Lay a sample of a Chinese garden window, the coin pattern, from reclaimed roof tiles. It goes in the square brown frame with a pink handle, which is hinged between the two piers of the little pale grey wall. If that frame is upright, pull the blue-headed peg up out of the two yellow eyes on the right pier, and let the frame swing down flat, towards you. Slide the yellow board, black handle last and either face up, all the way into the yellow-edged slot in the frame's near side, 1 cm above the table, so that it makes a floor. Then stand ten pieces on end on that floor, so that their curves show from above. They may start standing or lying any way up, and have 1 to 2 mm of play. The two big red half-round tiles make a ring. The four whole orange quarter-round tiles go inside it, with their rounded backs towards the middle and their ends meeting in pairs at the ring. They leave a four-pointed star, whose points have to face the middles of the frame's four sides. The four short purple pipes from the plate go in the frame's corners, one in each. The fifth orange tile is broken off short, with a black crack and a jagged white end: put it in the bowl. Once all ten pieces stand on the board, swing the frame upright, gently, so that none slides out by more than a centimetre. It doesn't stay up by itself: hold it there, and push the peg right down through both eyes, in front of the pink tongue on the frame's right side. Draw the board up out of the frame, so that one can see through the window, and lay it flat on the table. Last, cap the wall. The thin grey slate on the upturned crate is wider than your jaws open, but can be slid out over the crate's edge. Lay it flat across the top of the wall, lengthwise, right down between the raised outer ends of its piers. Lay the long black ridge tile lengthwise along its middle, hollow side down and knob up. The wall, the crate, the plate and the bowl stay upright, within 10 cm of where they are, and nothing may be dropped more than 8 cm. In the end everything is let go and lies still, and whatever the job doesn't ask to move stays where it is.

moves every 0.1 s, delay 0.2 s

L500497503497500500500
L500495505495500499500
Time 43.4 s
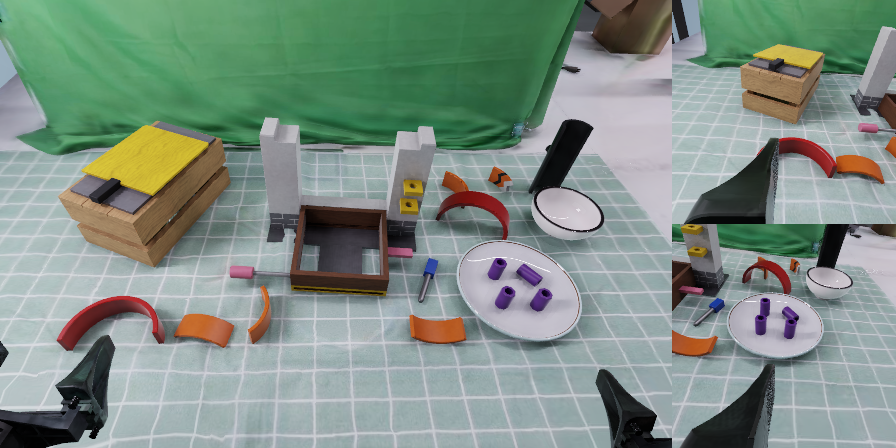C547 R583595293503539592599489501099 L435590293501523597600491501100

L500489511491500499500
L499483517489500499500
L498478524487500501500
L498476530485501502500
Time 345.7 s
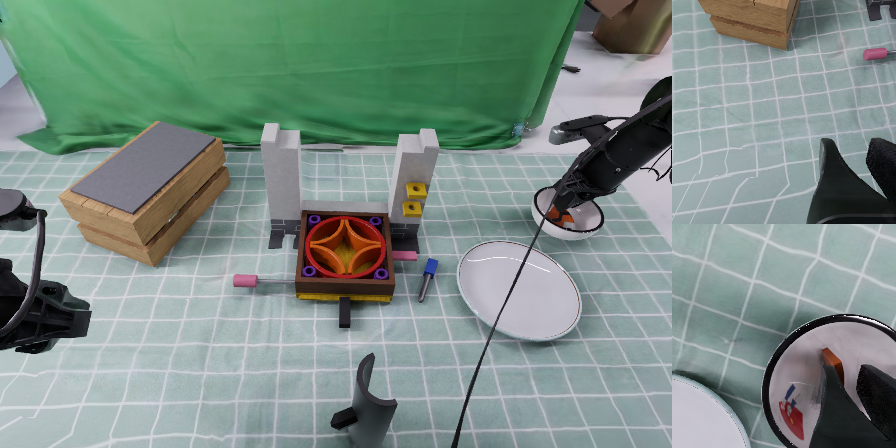C547 R599616375490596525593500536020 L439584298506585552599500489027

R499456490500498499500
R485451483501489495500
R472449476502481490500
R460453470502471486508
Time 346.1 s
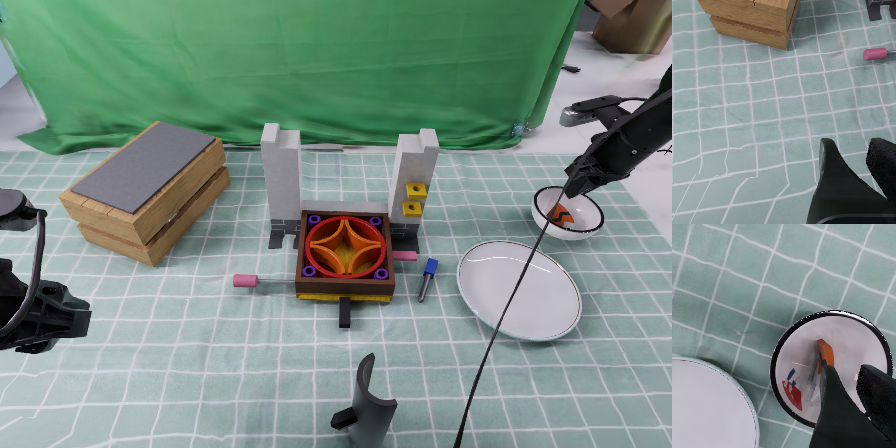C547 R598605374490596526593499538020 L439584298506585552599500489027

R451459465501465484508
R452474465499461483506
R455486467498460482500
R458497471497459482500
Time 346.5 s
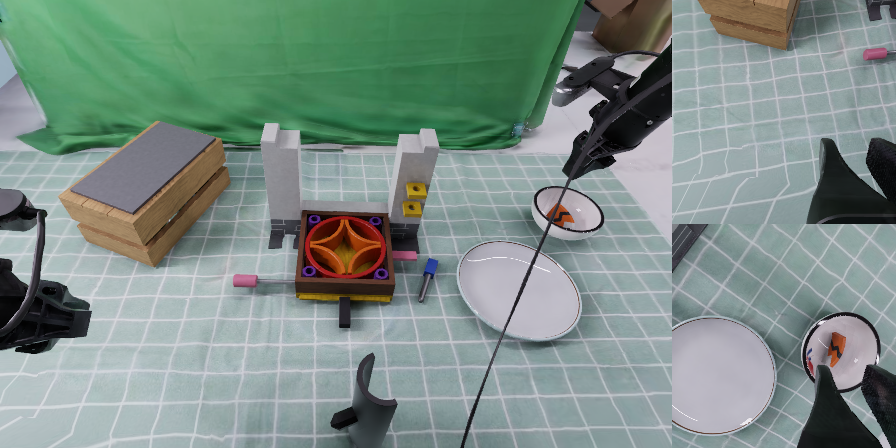C547 R585588365494596529576485564028 L439584298506585552599500489027

R461503473496460482500
R464506475496460482500
R465507476496460482500
R467510478497459482506
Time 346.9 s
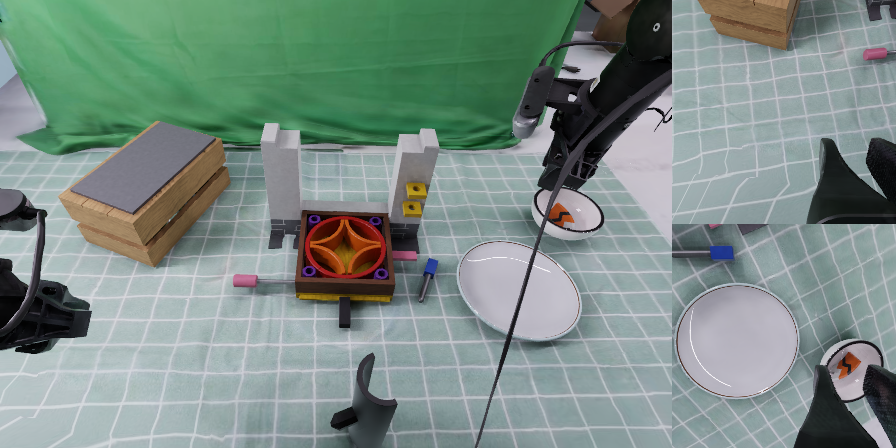C547 R572586356498596526541477588029 L439584298506585552599500489027

R468511479497459483506
R469514481497459483505
R470517483498460483500
R471521485498461484500
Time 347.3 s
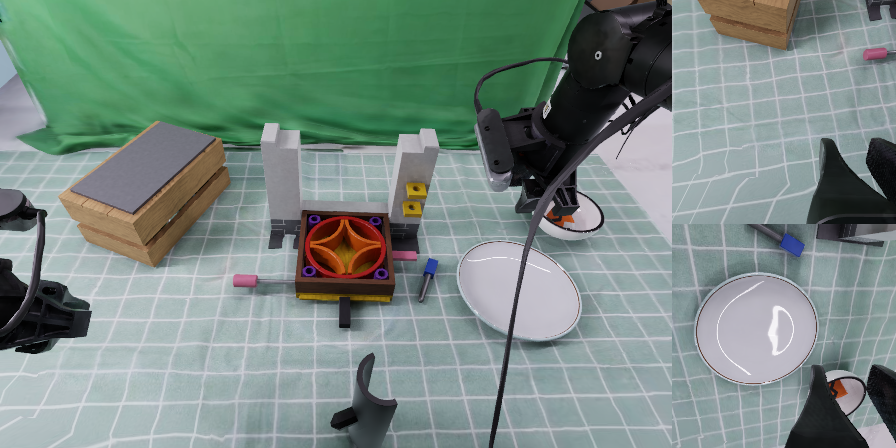C547 R561589347504597524493477597035 L439584298506585552599500489027

R472524487499461484500
R470532489499461484500
R468540491499460484500
R468548493499462485500
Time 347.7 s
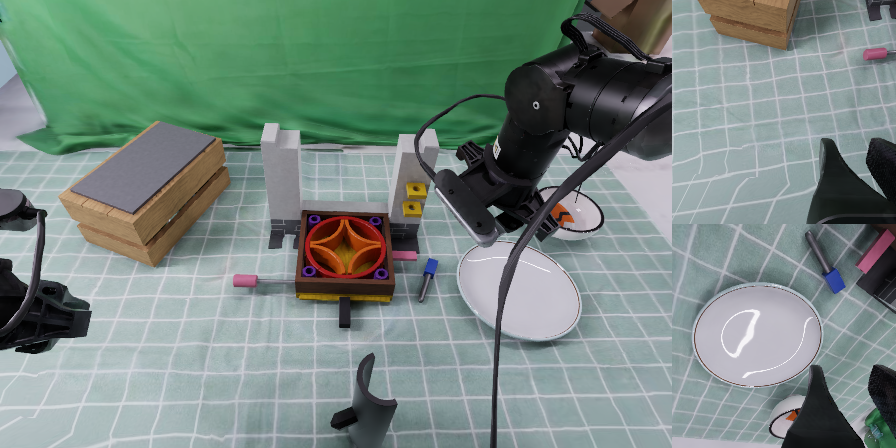C547 R550596340510596525443485581037 L439584298506585552599500489027

R470555494499464487500
R477548494499472490500
R482539495499479492500
R491523497499488495500
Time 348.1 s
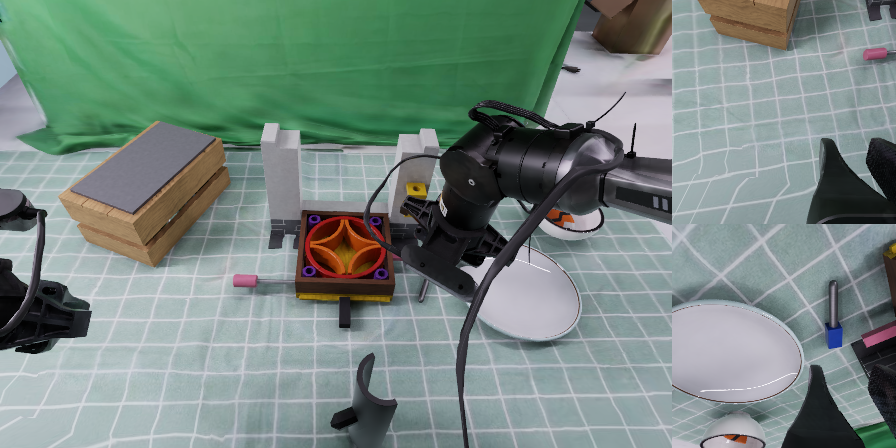C547 R539610336511595529414495551037 L439584298506585552599500489027

R496513499499494497500
R500507499499497497500
R501507499499498497500
R501507499499499497500
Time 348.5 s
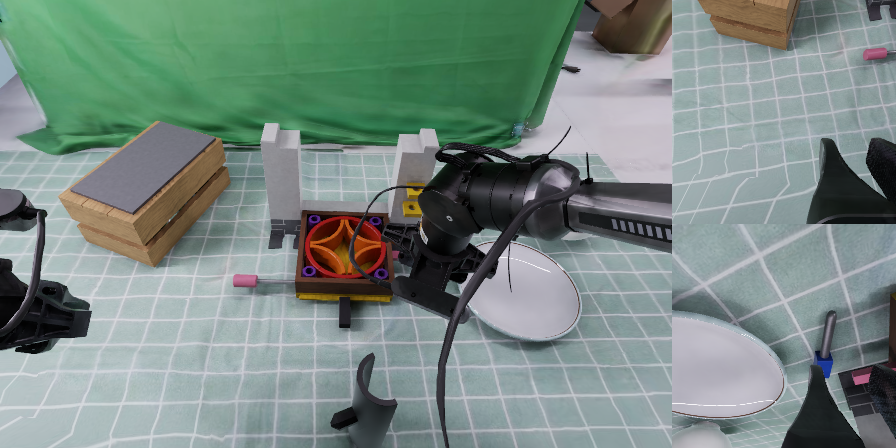C547 R536616335510594531408497539037 L439584298506585552599500489027

R501507499
R501505499
R501503499
hold
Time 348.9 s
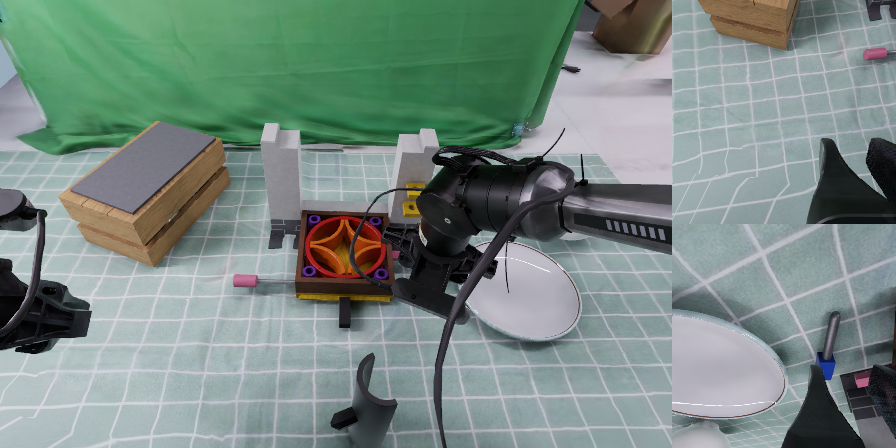C547 R536617335511594531408499538037 L439584298506585552599500489027

hold
hold
R501509503498500501500
R502516505496499502500
R501515505496499502500
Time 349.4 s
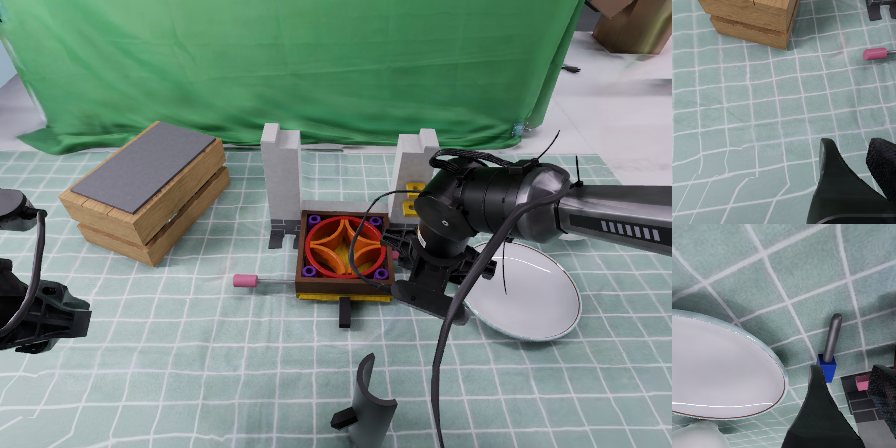C547 R537618335512594531407500538037 L439584298506585552599500489027

R501512507498500503500
R499510508499500503500
R499507507500500503500
R499507506
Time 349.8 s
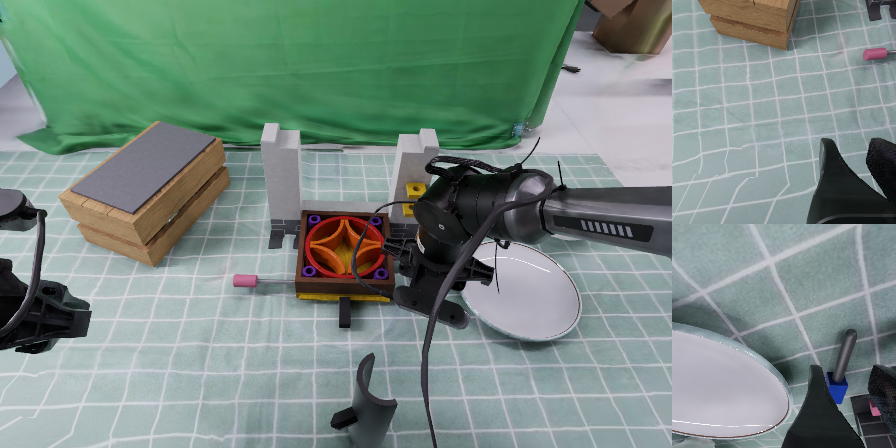C547 R538624336513596526407502537037 L439584298506585552599500489027

R499506506
R499507506
R500506505
R500506504
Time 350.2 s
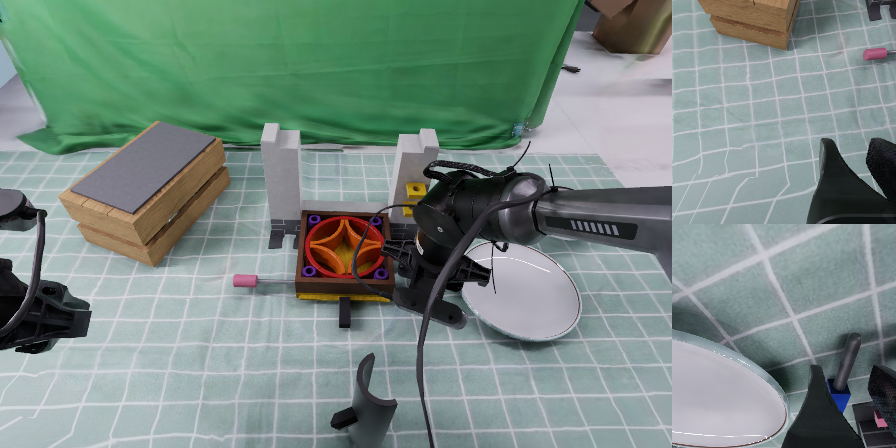C547 R538627337511596526407501536037 L439584298506585552599500489027

R500507503
R500505503
R500504502
R501504501
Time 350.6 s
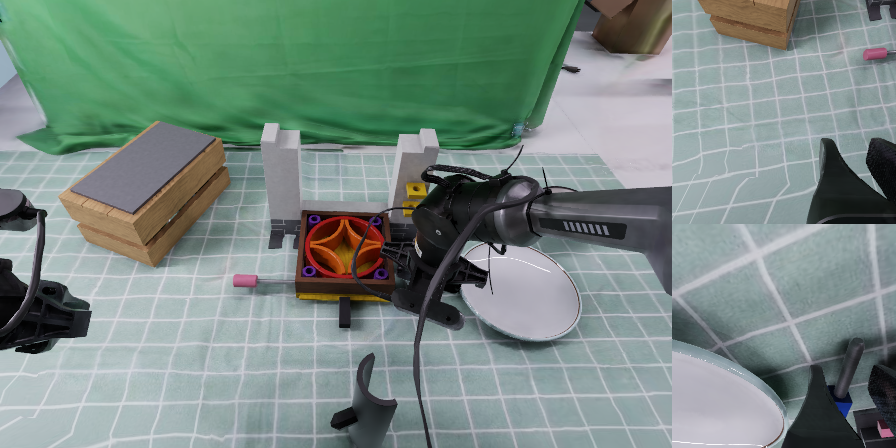C547 R537628338511596527407500536037 L439584298506585552599500489027

R501504501
R501504501
R501504501500501501463
R501504501499501501463
R502504499499501500479
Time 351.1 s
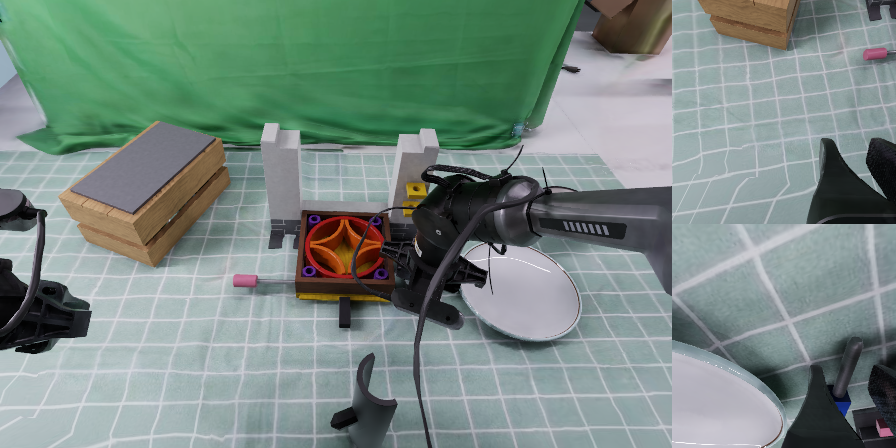C547 R537628338510596527407500536029 L439584298506585552599500489027

R503504498499501500492
R503504498498501500492
R503504498498501500492
R503503498
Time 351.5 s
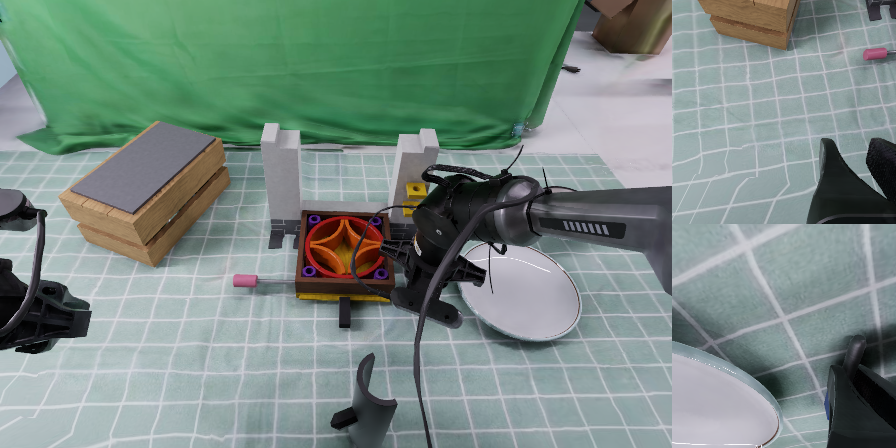C547 R537628339509596528407499536008 L439584298506585552599500489027

R503503498
R502503498
R502503498
R503503498
R502503498
R502503498
R502503498
R501490499499500500492
R500476500
R501459495500503500492
R501441492501507501492
R502427483502512502492
R504422474501516503492
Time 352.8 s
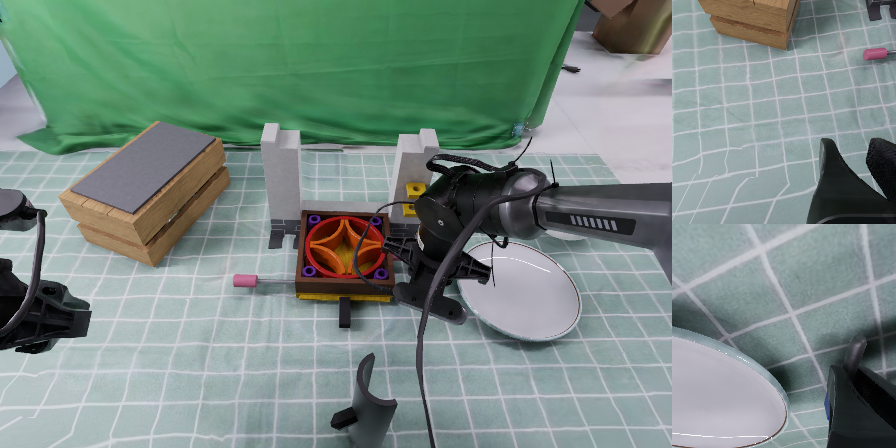C547 R538624337511596525408501538008 L439584298506585552599500489027

R509434457500525503492
R514445444500531504492
R520469436502537503492
R525487433503540502492
